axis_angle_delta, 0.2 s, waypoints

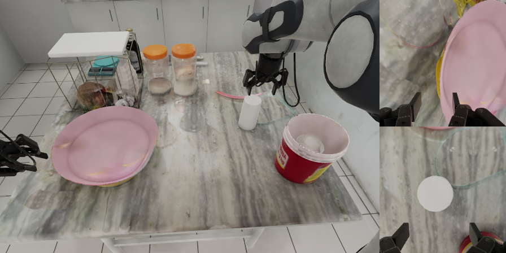R 670 -254 206, 5 -2 -100, 2 -100 2, 88. L 377 483 165, 34 -42 -84, 52 -67 54, 50. Camera -4 0 717, 70 2 -72, 2 -100 -1

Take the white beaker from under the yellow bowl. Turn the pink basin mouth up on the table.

right position: 2.6 0.8 -0.6; rotation: 0.42 0.78 -0.47 2.1
left position: 0.2 -0.2 0.2; rotation: -0.48 -0.82 -0.30 0.7; gripper: 5.0
